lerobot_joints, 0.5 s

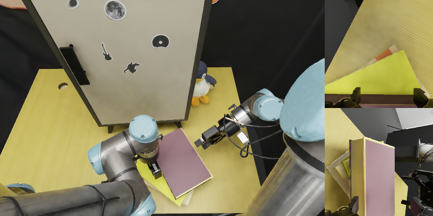R joints 71 -64 120 -95 -53 -63, 379 -140 168, -40 76 -51, -23 46 86, 87. L joints 32 -78 136 -148 -90 4, 319 53 137, 0 0 -100, 88 47 0, 87. Camera 83 -2 918, 53 1 -84, 1 -100 -1
{"right_j1.pos": 71.3, "right_j2.pos": -64.4, "right_j3.pos": 120.0, "right_j4.pos": -95.0, "right_j5.pos": -53.5, "right_j6.pos": -63.4, "right_grip.pos": 100, "left_j1.pos": 31.5, "left_j2.pos": -78.1, "left_j3.pos": 136.0, "left_j4.pos": -147.8, "left_j5.pos": -90.1, "left_j6.pos": 3.5, "left_grip.pos": 99}

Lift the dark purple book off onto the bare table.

{"right_j1.pos": 71.7, "right_j2.pos": -62.4, "right_j3.pos": 118.0, "right_j4.pos": -91.9, "right_j5.pos": -52.5, "right_j6.pos": -65.9, "right_grip.pos": 100, "left_j1.pos": 31.5, "left_j2.pos": -78.0, "left_j3.pos": 136.0, "left_j4.pos": -147.9, "left_j5.pos": -90.1, "left_j6.pos": 3.5, "left_grip.pos": 100}
